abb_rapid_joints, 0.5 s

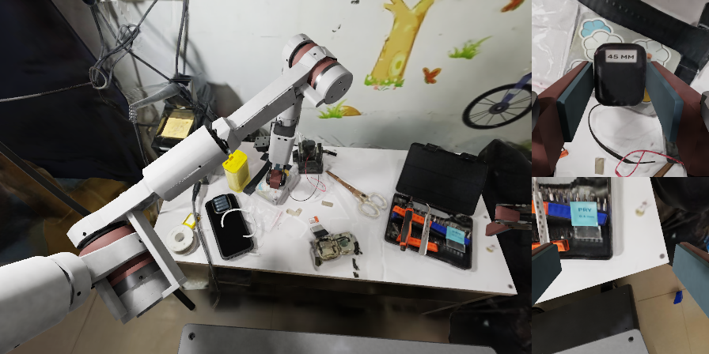R joints 133 -70 -111 -111 38 135 55, 381 -296 121, 13 -4 -99, -34 -94 0, 77. L joints -126 -100 140 -77 -18 111 -135, 539 120 49, 1 10 -99, 99 -13 0, 39. Camera 191 102 583, 54 7 -84, 7 -100 -4
T_ROB_R: MoveAbsJ [132.6,-69.7,-111.3,-111.5,37.6,134.7,55.2], vmax, fine, tool0;
T_ROB_R: g_MoveTo 77.2;
T_ROB_L: MoveAbsJ [-125.8,-100.3,140.3,-76.6,-17.7,110.6,-135.4], vmax, fine, tool0;
T_ROB_L: g_MoveTo 39.5;

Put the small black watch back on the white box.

T_ROB_R: g_MoveTo 78.2;
T_ROB_L: MoveAbsJ [-125.8,-100.3,140.4,-76.6,-17.7,110.5,-135.4], vmax, fine, tool0;
T_ROB_L: g_MoveTo 54.4;
